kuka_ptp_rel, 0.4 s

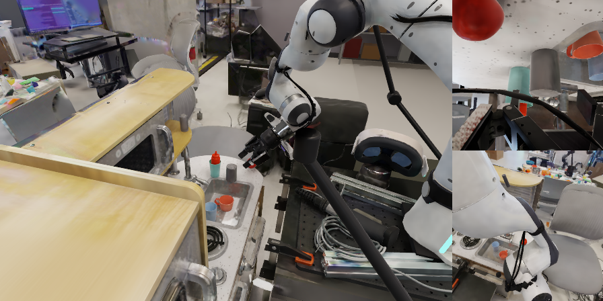R joints -24 58 -20 -104 102 119 -152, 545 -303 144, 66 39 -64, -51 86 0, 66. Camera 312 586 747, 28 -81 -52, -95 -32 0

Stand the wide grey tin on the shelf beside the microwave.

PTP_REL {A1 1.56, A2 4.26, A3 1.18, A4 4.59, A5 2.62, A6 1.55, A7 0.77}
GRIP(66.7)
